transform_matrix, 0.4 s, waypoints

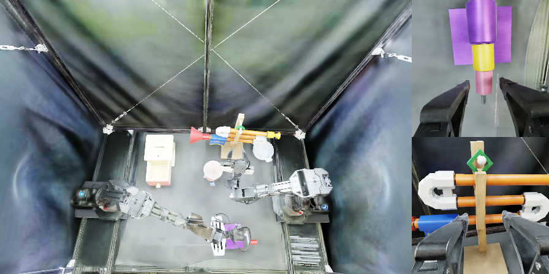R 194 -155 269, 99 -12 0, -12 -99 -1, 40. L -169 -83 113, 1 -29 -96, -100 -6 0, 39. Camera -228 11 1225, 45 -1 -89, 2 -100 3
right matrix: 0.003 -0.119 0.993 0.194 -0.011 -0.993 -0.119 -0.155 1.000 -0.011 -0.005 0.269; gripper: 0.040
left matrix: 0.061 -0.998 0.014 -0.169 -0.956 -0.063 -0.285 -0.083 0.285 0.004 -0.958 0.113; gripper: 0.039

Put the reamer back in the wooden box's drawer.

left matrix: 0.061 -0.998 0.014 -0.169 -0.956 -0.063 -0.287 -0.083 0.287 0.004 -0.958 0.113; gripper: 0.000
